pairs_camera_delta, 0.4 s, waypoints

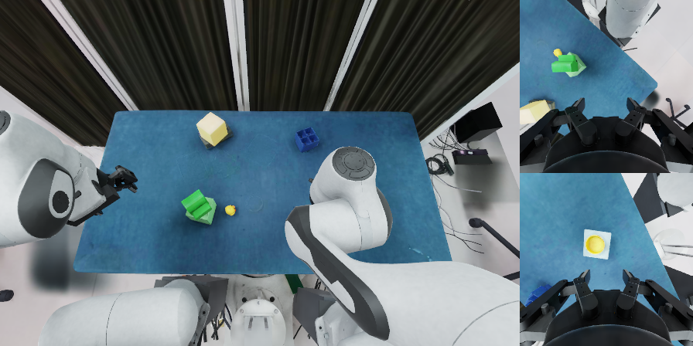R 161 101 727, 2 36 93, -52 80 -30, 66. L -352 66 624, 0 37 93, -79 57 -23, 85. Camera 851, 0 -37 -93

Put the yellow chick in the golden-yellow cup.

R: position x=-175 y=-4 z=+31 rotation rx=-0.5 ry=-6.2 rz=-13.6 grip=+1 | L: position x=+0 y=+0 z=+0 grip=-1
